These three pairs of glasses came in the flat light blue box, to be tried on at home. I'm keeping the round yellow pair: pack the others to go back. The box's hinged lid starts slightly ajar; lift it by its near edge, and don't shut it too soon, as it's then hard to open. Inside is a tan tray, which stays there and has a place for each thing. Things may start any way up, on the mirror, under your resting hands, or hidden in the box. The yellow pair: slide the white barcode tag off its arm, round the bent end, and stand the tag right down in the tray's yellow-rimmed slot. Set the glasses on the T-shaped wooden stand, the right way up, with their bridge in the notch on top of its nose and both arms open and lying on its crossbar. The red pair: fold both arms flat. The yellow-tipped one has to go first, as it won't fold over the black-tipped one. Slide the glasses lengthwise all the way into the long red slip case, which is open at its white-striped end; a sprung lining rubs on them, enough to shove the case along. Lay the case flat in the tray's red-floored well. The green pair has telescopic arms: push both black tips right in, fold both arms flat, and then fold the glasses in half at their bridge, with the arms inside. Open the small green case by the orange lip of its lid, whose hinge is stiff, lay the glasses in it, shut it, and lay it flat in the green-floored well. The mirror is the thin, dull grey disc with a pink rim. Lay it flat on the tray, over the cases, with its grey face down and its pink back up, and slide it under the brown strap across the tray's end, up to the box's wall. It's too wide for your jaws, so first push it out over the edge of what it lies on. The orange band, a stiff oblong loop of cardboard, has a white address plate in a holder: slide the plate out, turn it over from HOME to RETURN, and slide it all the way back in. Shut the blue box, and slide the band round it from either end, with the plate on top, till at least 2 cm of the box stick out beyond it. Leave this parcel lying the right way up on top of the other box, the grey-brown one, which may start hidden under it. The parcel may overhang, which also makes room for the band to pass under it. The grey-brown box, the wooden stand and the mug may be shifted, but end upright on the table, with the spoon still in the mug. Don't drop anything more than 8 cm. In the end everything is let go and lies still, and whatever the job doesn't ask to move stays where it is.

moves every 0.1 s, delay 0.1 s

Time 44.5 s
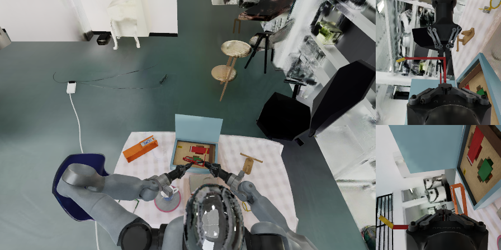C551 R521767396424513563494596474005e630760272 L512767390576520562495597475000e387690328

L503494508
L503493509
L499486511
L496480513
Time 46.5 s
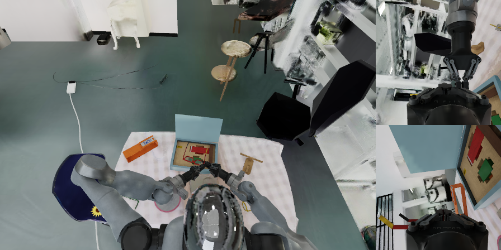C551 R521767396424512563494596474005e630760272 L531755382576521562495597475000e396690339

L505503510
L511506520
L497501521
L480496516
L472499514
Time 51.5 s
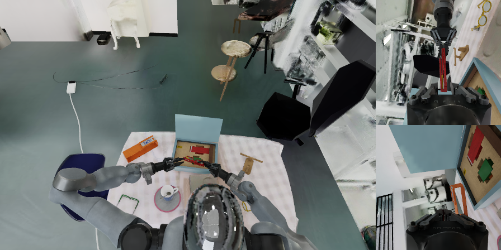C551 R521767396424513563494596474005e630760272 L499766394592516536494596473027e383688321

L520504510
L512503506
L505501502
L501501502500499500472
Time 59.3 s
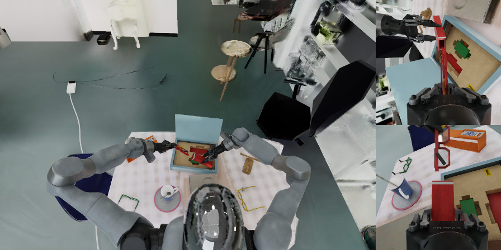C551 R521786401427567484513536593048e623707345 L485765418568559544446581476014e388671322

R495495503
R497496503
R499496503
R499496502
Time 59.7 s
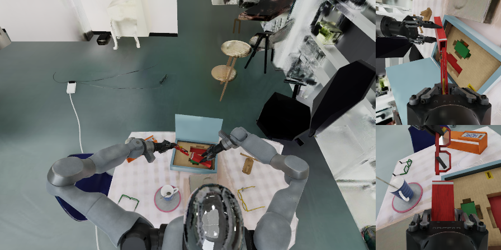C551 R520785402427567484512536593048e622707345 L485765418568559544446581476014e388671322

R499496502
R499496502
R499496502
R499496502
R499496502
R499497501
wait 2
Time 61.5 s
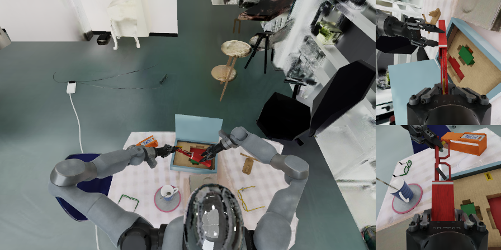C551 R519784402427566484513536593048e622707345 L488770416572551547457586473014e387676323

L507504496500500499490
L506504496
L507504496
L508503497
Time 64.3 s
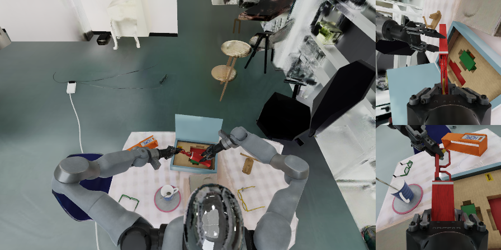C551 R519784402427566484512536593048e622707346 L494772414572551547457586472014e389676326

R502501501 L505503499
L502502499
hold
hold
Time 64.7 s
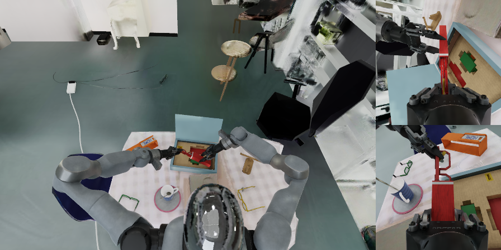C551 R519784402427566484512536593048e622707346 L495772414572551547457586472014e389676327

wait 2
L509505497501500500490
L517507495
L519508492
L510504495
L508504496
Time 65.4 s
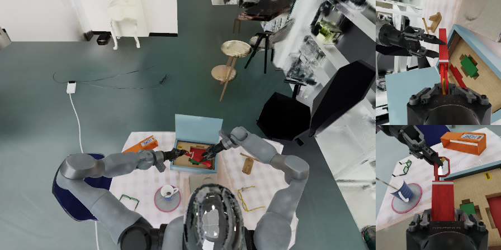C551 R520784402427566485513536593048e622707345 L500774412572550547458586473014e391677330

L509504497
L510504495
L508504496
L507504497500500500490
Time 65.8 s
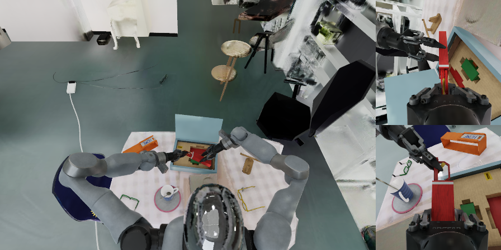C551 R519784402427566485513536593048e622707345 L503775411572550547457586473014e393677332

L506503497
L506503497
L506503497
L505503498
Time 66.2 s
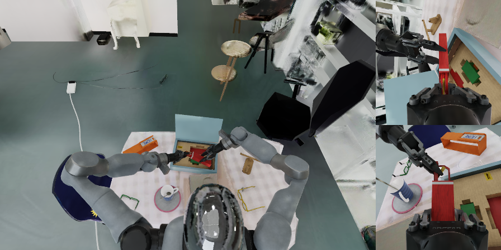C551 R519784402427566484513536593048e622707345 L506776410572550548458586473014e394677334

L503502499
hold
hold
hold
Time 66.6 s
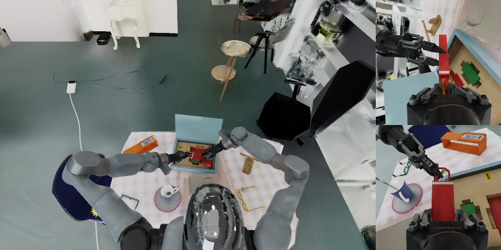C551 R519784402427566484513536593048e622707345 L507777410572550547458586473014e395678334

L500501500500500501514
L499501500500500501507
L499500499
hold
hold
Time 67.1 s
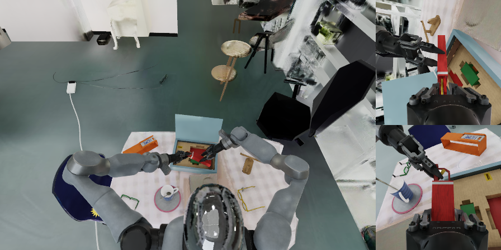C551 R519784402427566485513535593048e622707345 L507777410572551547457586473021e394677334

L499498501
L489491494
L478484486
L479485486
L479488498497506497500
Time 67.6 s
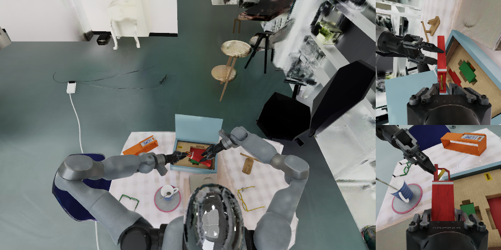C551 R519784402427566485513535593048e622707345 L502774407572551547456586473021e390676329

L474488509494513495500
L479495522498506498479
L497503521502499500479
L514506504501500500488
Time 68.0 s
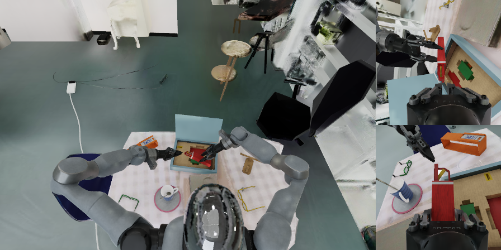C551 R519784402427566485513535593048e622707345 L495771409578551537457586473006e388676325

L515505499
L517504497
L518505495
L516504495
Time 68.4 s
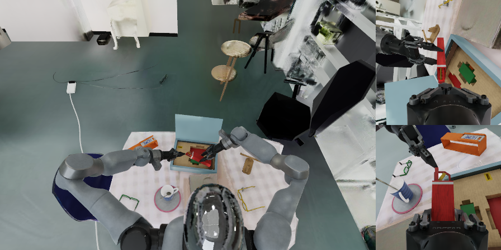C551 R519784402427566485513535593048e622707345 L500774409578551537456586473000e391676330

L514503496
L512502497
L508500498
L507500498
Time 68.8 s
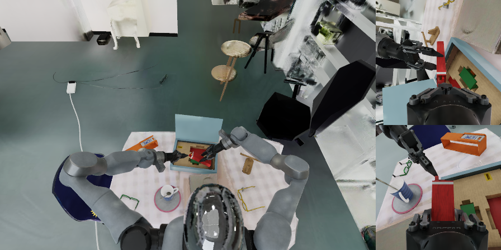C551 R519784402427566485513535593048e622707345 L504776407578551537456586473000e393677333

L507500499
L508500498
L508500498
L508501498
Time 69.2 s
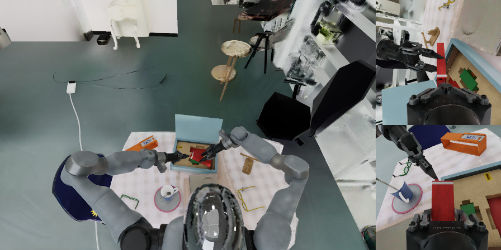C551 R519784402427566485513535593048e622707345 L506777407578551537456586473000e394677334

L507500498
L505499499
L505499499
L504498499
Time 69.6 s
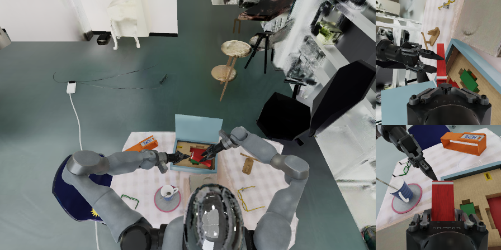C551 R519784402427566485513535593048e622707345 L507777406578551537456586473000e395677334

L504498498e498504499
L504498499
L504498499
L503498498
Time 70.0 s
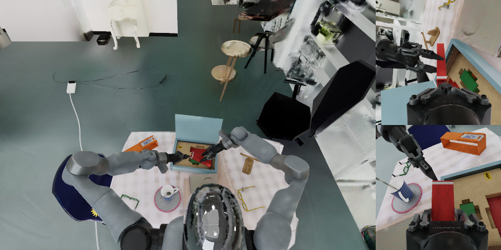C551 R520784402427566485513536593048e622707345 L507777407578551537457586473000e394678334

L503498498
L503498498
L503498498
L503498498
L503498498
L503499498
L503499498
L502499498
L502499498
L502499499
L503499499
L503499499
L502499499
L502499499
L502499499
L484494501498500498514
L465489503497499497508
R500512519507500493490 L448499498491491493540
R502523538513499487490 L444509487485486489540
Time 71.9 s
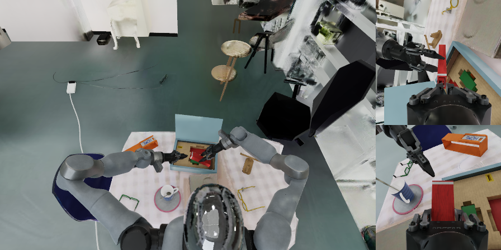C551 R519785404428568486513534593048e620707346 L500774405580548535462587469013e389679327

R500524544515498486490 L444516476481485487540
R502526547515499486490 L446513477481485486540
R504527546515499485490 L446514477482484486540
R503525545515499485490 L445515477482484486535e482528441
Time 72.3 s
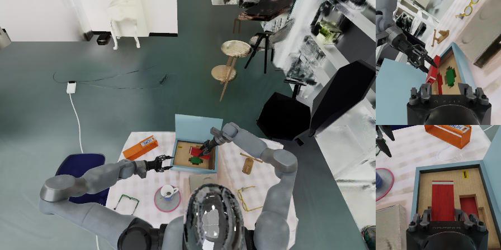C551 R518796421443582500515510598048e610705353 L479778396582542539488579440069e378687307

R503521538513499488490 L450515473481485486520
R504518533510499490490 L453515472481485486508
R506514523507500492490 L460515468482484486500
R505510514504501495490 L464516465481484486500
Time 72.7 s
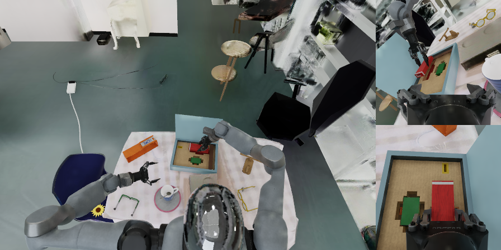C551 R518803436456589513513491599048e599705358 L460783383581538545517558420096e372699281

R506507506501501497490 L473514459481484485500
R506504503 L477515455481484485500
R506503502 L485517453481486485500
R506503501 L490516456482487487500e520507451
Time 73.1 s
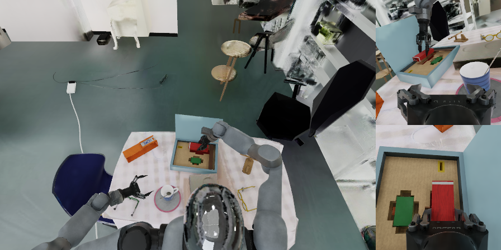C551 R518805438459590515513489599048e597705359 L449789366578534553546527415096e377710254

R506503501 L506515463486490490500e519507460
R505503501 L520513471490492492500
R505503501 L530510480493495495500
R505503501 L533510484495497497500
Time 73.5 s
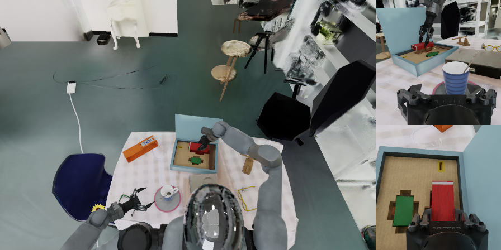C551 R518805438459590515513489599048e597705359 L452794353575534557559505419096e382712240

R506503501 L526506490497499497500
R506503501 L516504494498499498500
R504502501 L505504498
R504502501 L501503498
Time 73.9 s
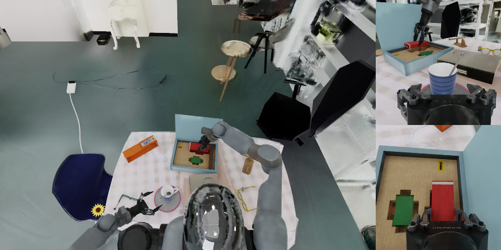C551 R519805438459590515513489599048e597705359 L462796349575533557560501420096e383712238

R504502501 L498503500
R504502500 L498503500
R504502500 L498503500
R503501500 L498503500
R503501500 L498502500
R503501500 L498502500
R502501501
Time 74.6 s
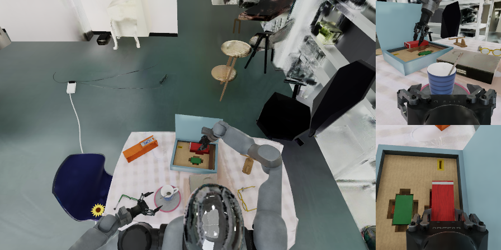C551 R519805438459590515513489599048e597705359 L462796349575534557561500421096e383713238

hold
hold
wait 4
R500504499501499500490 L505502504
R501509498 L509505508
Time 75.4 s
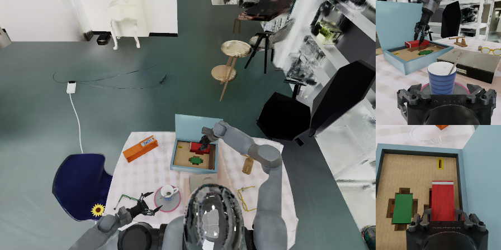C551 R520806438460590516513488599048e597706359 L462797349574534558561500421096e383713238

R502512496 L512505510
R503511497501500500490 L512505510
R504506496 L512505509
R506502493 L512506509500500500500
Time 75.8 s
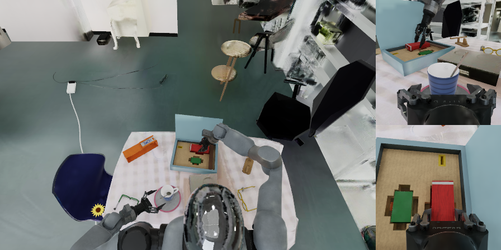C551 R520810437460590517512487598048e597707359 L466799353574534558561500421096e382717242

R504503496496500499490 L512506509
R502505499493500498490 L512505509
R500506502492500498490 L511505509
R500507502492500498490 L511505509
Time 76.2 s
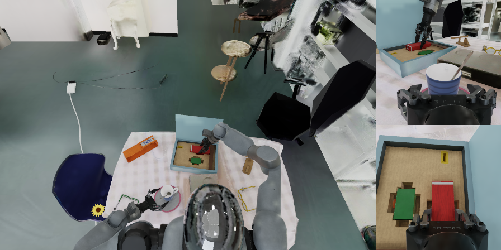C551 R522811436461591511511493599048e595708359 L471801357574534558562500421096e382722246

R500510502495501498490 L510505509500499500500
R500512502 L510505508
R501511501 L507503505
R500512500 L503501503
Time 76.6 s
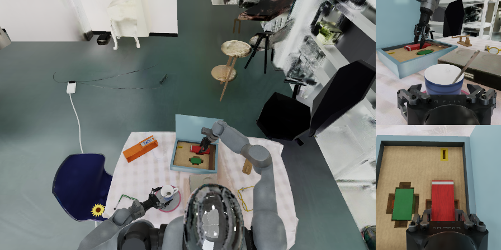C551 R521813437462592505512499599048e588710361 L475803360574534559562499422096e383726248

R500507500500500500514 L501501501500500501460
R500502501500500500509 L500501500500500501460
R500501500500500500507 L501499500500501500460
Re503504499 L501499500500501500460
